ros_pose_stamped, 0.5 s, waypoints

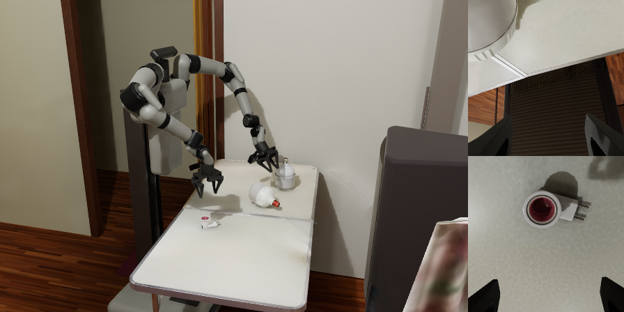R 267 -178 165, 1 -1 -100, 54 84 0, 69. L 449 171 169, 58 -18 -79, 35 94 4, 50. Camera 922 -1650 914, -32 88 -34, 94 35 0
right_pose: {position: {x: 0.2665, y: -0.1776, z: 0.1652}, orientation: {x: 0.281, y: 0.960, z: -0.003, w: 0.006}}
right_gripper: {position: 0.0691}
left_pose: {position: {x: 0.4488, y: 0.1708, z: 0.1692}, orientation: {x: 0.175, y: 0.931, z: -0.039, w: 0.319}}
left_gripper: {position: 0.0498}

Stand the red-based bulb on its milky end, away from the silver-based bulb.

right_pose: {position: {x: 0.2493, y: -0.1721, z: 0.1285}, orientation: {x: 0.078, y: 0.997, z: 0.002, w: 0.002}}
right_gripper: {position: 0.0701}
left_pose: {position: {x: 0.4681, y: 0.0951, z: 0.1513}, orientation: {x: 0.206, y: 0.969, z: -0.021, w: 0.136}}
left_gripper: {position: 0.0493}
